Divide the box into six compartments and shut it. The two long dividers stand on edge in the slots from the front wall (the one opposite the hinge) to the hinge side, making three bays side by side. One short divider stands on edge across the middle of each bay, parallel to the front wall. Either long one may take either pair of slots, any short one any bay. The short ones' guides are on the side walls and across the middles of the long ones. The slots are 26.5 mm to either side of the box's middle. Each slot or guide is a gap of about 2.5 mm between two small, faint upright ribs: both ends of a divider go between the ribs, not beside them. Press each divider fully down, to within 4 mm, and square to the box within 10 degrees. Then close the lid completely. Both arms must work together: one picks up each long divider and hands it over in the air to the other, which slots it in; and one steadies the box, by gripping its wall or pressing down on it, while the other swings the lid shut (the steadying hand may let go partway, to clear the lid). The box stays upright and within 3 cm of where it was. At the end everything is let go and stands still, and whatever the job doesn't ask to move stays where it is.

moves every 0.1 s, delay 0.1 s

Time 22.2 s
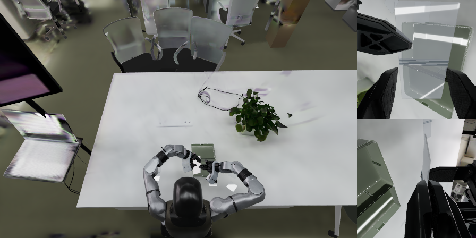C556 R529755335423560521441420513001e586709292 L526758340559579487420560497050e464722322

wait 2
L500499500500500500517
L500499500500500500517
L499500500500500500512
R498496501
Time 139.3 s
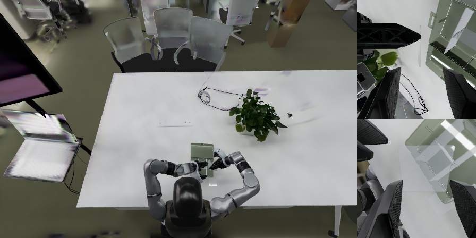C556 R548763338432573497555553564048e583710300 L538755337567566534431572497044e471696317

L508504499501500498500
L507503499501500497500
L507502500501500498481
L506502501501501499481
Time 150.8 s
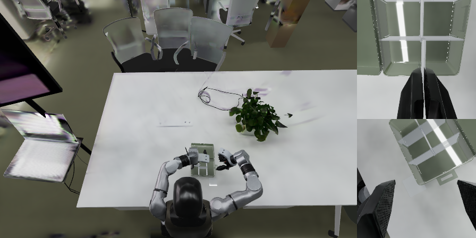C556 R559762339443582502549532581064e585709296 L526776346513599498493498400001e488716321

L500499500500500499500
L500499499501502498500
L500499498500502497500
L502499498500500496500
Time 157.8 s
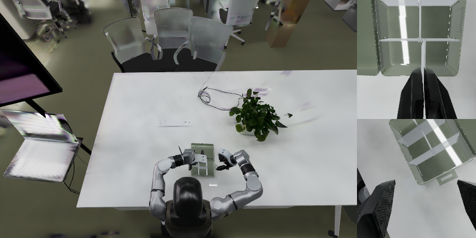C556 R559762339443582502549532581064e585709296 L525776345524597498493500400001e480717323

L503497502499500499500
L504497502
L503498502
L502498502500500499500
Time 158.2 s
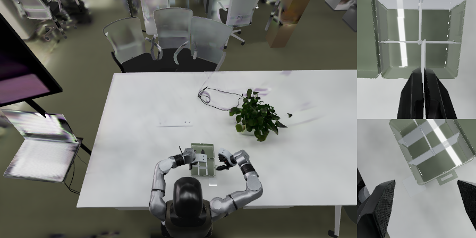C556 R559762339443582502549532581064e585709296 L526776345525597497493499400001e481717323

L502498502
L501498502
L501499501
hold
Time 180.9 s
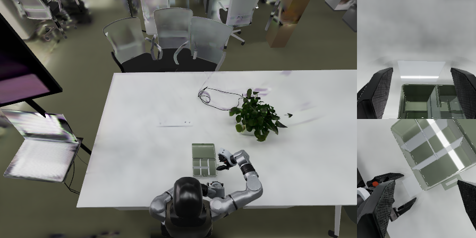C556 R559762339443582502549532581064e585709296 L553796320500590543400499500061e511735301

L500505495497501500495
L500505494497501500495
L500504494497501500495
L500504494497501500495
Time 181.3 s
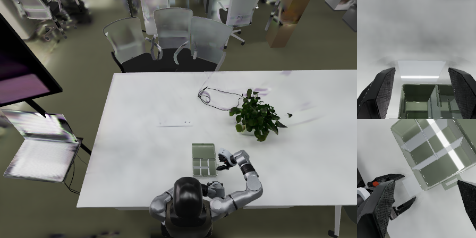C556 R559762339443582502549532581064e585709296 L553796320500590543400499500056e511735301

L500504494497501500495
L499504495497500500495
L499504495497500500495
L500504495498500500495
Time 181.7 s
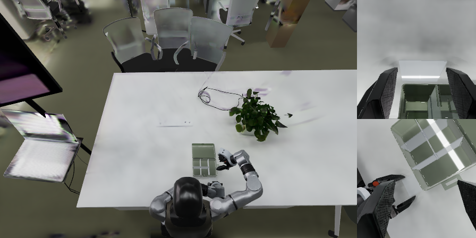C556 R559762339443582502549532581064e585709296 L553796320499590543400499500050e511735301

L500504495498501500495
L499505495498501500495
L500505494497501500495
L500504495497501500495
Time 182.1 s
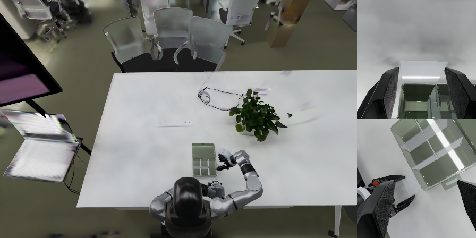C556 R559762339443582502549532581064e585709296 L553796320499590543400499500048e511735301

L500500494497501500509
L500497493497501500500
L500492490
L501489488
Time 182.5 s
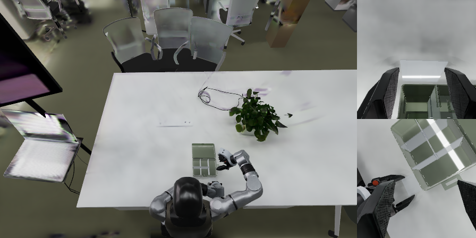C556 R559762339443582502549532581064e585709296 L553795319500591542400499502048e511735302

L501488486
L500488487
L501486491
L501484495
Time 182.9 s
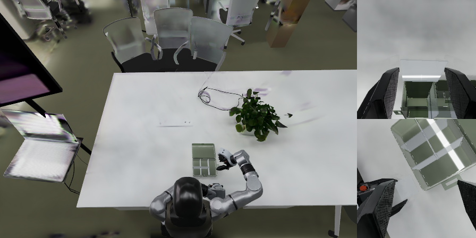C556 R559762339443582502549532581064e585709296 L553791315500591541400499502048e511732303

L501483497
L501483497
L501488496e502485502
L501488497e502483502
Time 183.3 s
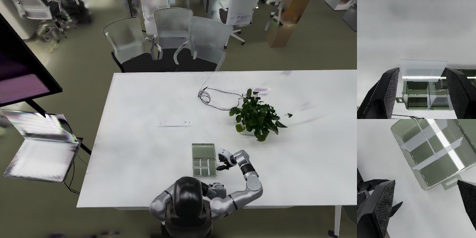C556 R559762339443582502549532581064e585709296 L553785315500591542400499502048e511728305

L500487496
L499486496
L501484496
L500488497
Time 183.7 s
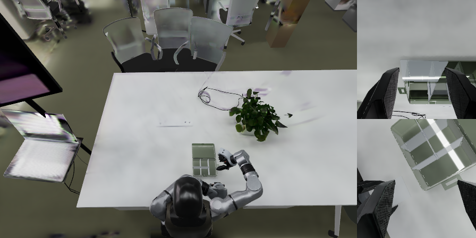C556 R559762339443582502549532581064e585709296 L553780315500591542400499503048e511724305

L501494497
L500497499e501493499
L501498499e501493499
hold
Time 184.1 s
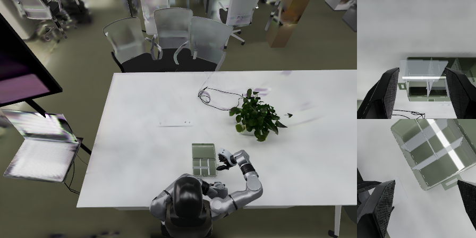C556 R559762339443582502549532581064e585709296 L553778314500591541400499503048e511722306

hold
hold
hold
L500500500e499500501
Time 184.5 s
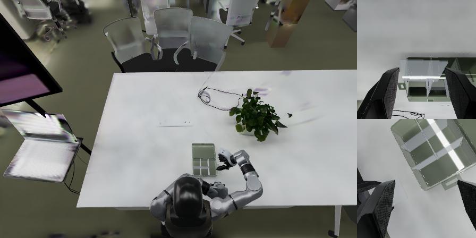C556 R559762339443582502549532581064e585709296 L553779314500591540400499502048e511721306

L498501500496500500500e496500505
L495503501491500500500e492500510
L491504500486501500500e486501515
L489505498482501499500e481503519
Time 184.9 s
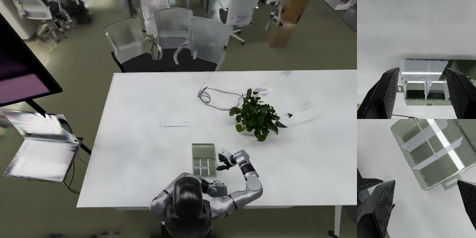C556 R559762339443582502549532581064e585709296 L551780315499594533400499500048e508722309

L487505495478502497500e477505521
L486503493475503495500e472506522
L484500490472504493500e467507521
L484496487471505489500e463509519
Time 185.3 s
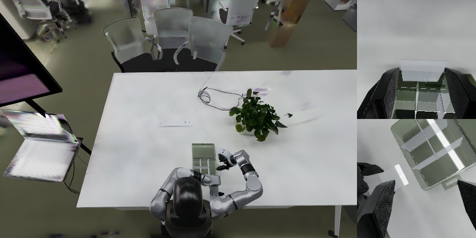C556 R559762339443582502549532581064e585709296 L545782316504600505400504498048e498724316

L483491485470504486500e458511517
L483486484470504482500e455512513
L483480484472504479500e453512508
L481474485474503476500e451512503
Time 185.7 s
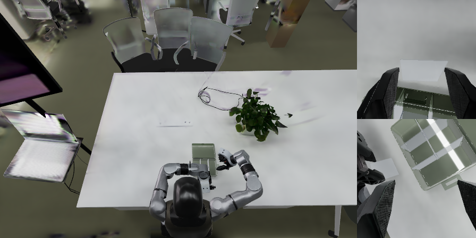C556 R559762339443582502549532581064e585709296 L537780314522593471402521493048e481729321

L480469486476502474500e451511498
L479465488479501473500e452509494
L478463490483500472500e454507489
L476461490486499472500e457505486
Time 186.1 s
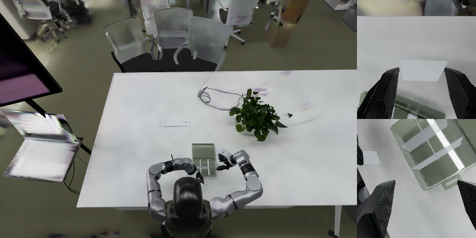C556 R559762339443582502549532581064e585709296 L527772311548573451413544480048e464733319

L476461491489499473500e460502484
L477462491492499475500e466500483
L478464492494499478500e471499483
L480467492496499481500e475498484
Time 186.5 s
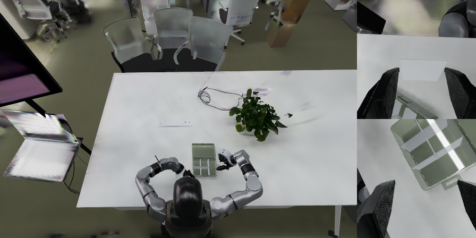C556 R559762339443582502549532581064e585709296 L517763310567552447428563470048e450734313

L484471493498499484500e481497486
L488477494499500487500e486497489
L494483495500500490500e492497494
L498488497500501494500e496498497
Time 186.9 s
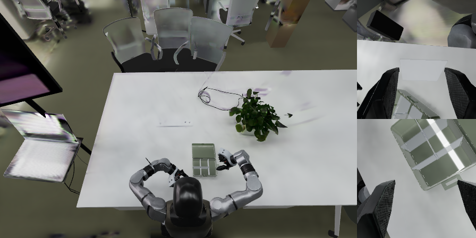C556 R559762339443582502549532581064e585709296 L512757309575541448438571467048e444733309

L500492497500501496500
L501493498
L501493498
L501494498
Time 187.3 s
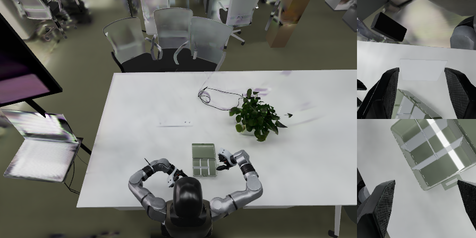C556 R559762339443582502549532581064e585709296 L512756308576540448439572467048e444733308

L501495498
L500497499
hold
hold
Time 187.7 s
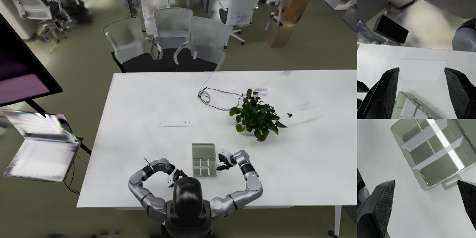C556 R559762339443582502549532581064e585709296 L512754308576538447440573467048e444733308

R490498499503493501476
R479496497506486502476
R472494494508480504486
R471493493509479505500
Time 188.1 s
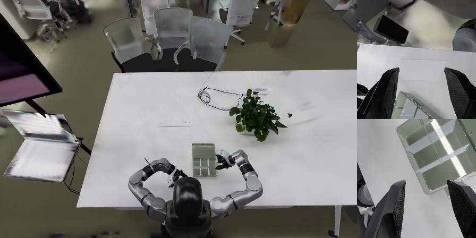C556 R554761338441581498538529588041e585709296 L512754308576538447440573467048e444733308

R471492492509479506500
R471492491508479506500
R472492488508479506500
R473492487508479506500
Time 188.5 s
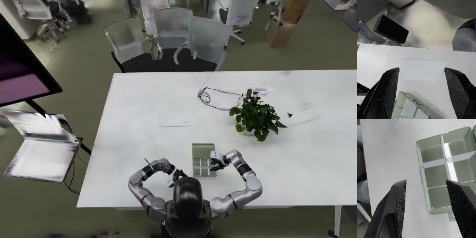C556 R544759335437577491513522597041e584709297 L512754308576538447440573467048e444733308

R473491485508479507500
R474491484508480507500
R474490481508480508500
R475490480508479508500
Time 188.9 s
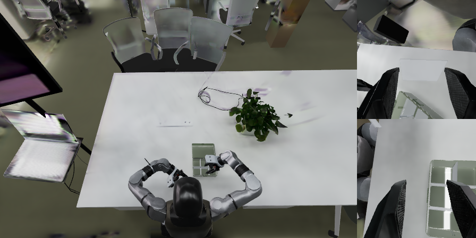C556 R536756329434573482488513598041e584709297 L512754308576538447440573467048e444733308

R477490479508480508500
R478490478507480508500
R480490478506481508500
R484491481505483507500
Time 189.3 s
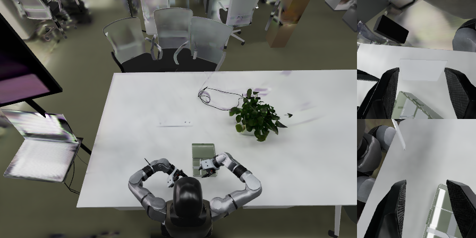C556 R528753322433569473465503594041e584709298 L512754308576538447440573467048e444733308

R487492483504486506500
R492495488503491504500
R493496490502493504500
R494496490502493503500
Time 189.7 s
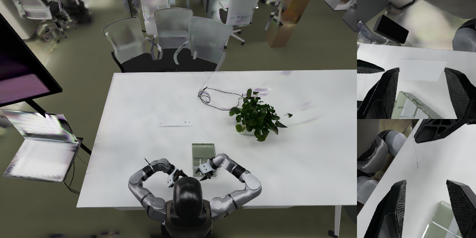C556 R525751318433566467454497589041e584709298 L512754308576538447440573467048e444733308

R495496491502494503500
R495496491502494503500
R495496492501495503500
R496497493501495503500
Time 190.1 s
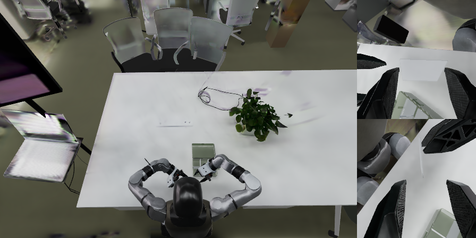C556 R524750315433565464448493585041e584709298 L512754308576538447440573467048e444733308

R496497493501495503500
R496497493501495502500
R497498495501497501500
R498499496
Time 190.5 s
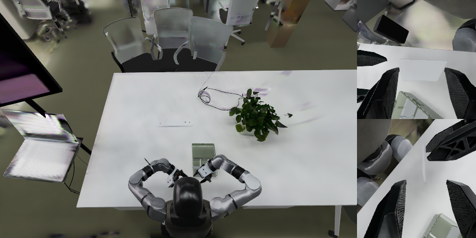C556 R523749314433564463445491583041e584709298 L512754308576538447440573467048e444733308

R498498498
R499498499
hold
hold
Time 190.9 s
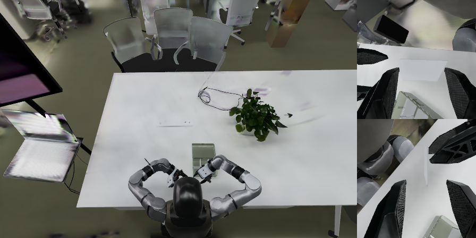C556 R523749313433564462444491582041e584709298 L512754308576538447440573467048e444733308

hold
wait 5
R497506500499499502500
R493510500
R494510500
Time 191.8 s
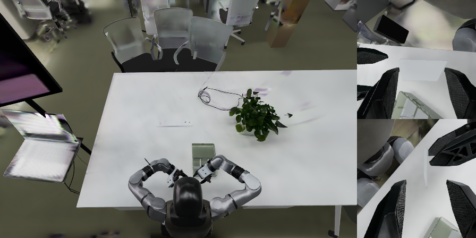C556 R521750313433563460443491582041e584710299 L512754308576538447440573467048e444733308

R495509499500500501486
R495509497500500501486
R494509495500500500492
R495508495
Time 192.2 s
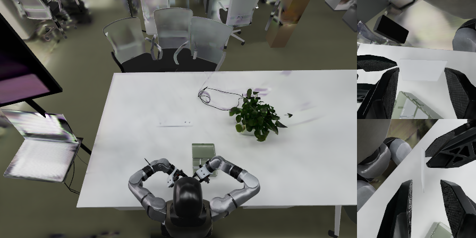C556 R519752313432562462444489582027e583711300 L512754308576538447440573467048e444733308

R497507496
R497507497499499499491
R496507496499499499491
R496508496499500500495
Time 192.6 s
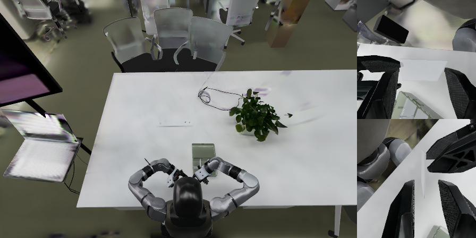C556 R518753312432562461444489582019e583711301 L512754308576538447440573467048e444733308

R497507496
R499505497499500499481
R500503497499499499481
R500503498499499499494
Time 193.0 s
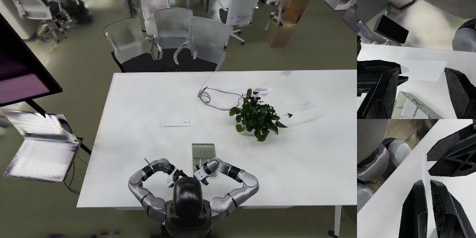C556 R517754312432562462444489582000e583712301 L512754308576538447440573467048e444733308

R500503498
R500503499
R500502499
hold
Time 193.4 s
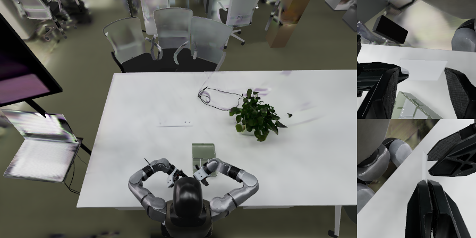C556 R517754311432562461444490582000e582712302 L512755308575539447440573468048e444733308

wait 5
R500501500500500500514
R500500500500500500509
R500500500500500500505
L498502499
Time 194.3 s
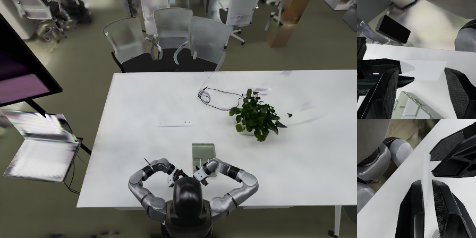C556 R517755311433563461443490582010e582712302 L512754308577537448441574467048e444733308

L499502499
hold
R499498500
R497498499
